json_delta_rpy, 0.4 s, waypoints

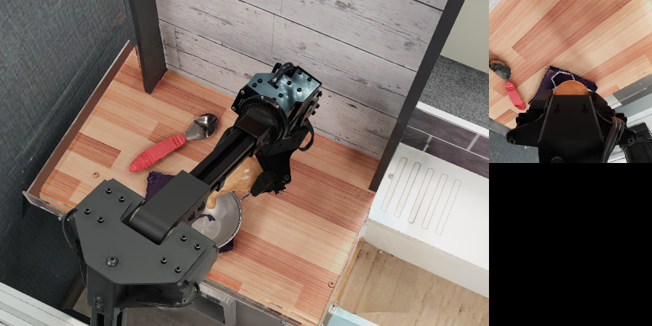R 313 -6 105, -26 19 -95, -62 -79 1, 42. Camera 12 -147 869, 36 18 -91, 45 -89 0

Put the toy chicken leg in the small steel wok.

{"arm": {"position": {"x": -53.3, "y": 35.2, "z": -29.4}, "rotation": {"roll": 4.7, "pitch": 4.8, "yaw": 1.1}, "grip": 0.70}}
